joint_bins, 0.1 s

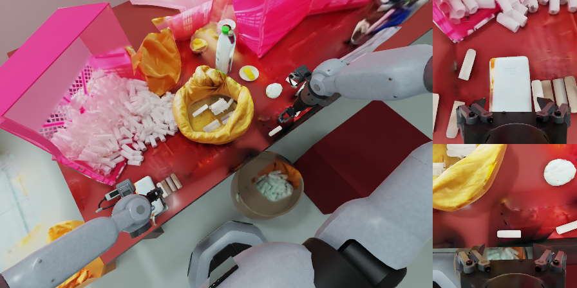R joints -81 -45 1 104 125 -29 -14, 356 -511 153, 17 0 -98, -1 -100 0, 84. L joints 140 57 -76 -113 -147 1 -49, 443 109 43, 34 -4 -94, -11 -99 1, 89. Camera 173 -32 907, 31 -23 -92, -59 -81 0

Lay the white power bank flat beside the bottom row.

128 128 128 128 128 128 128 241 129 128 128 129 127 128 128 165
